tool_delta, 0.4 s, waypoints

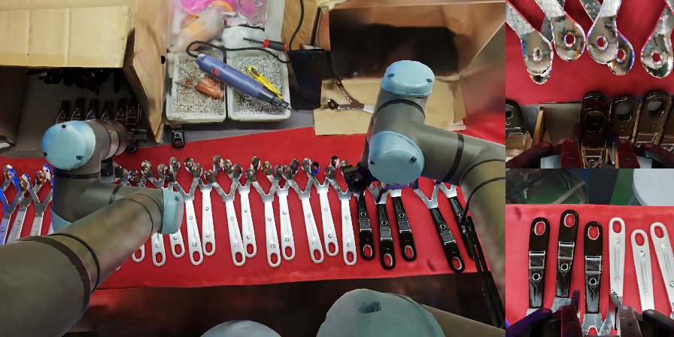R 248 823 258, 1 95 -31, -100 0 -4, 34. L -294 848 416, 0 87 49, -100 0 0, 30. Camera 892, 0 93 36, 100 0 0

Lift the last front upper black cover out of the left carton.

R500500500500500500499 L492513465500500500470
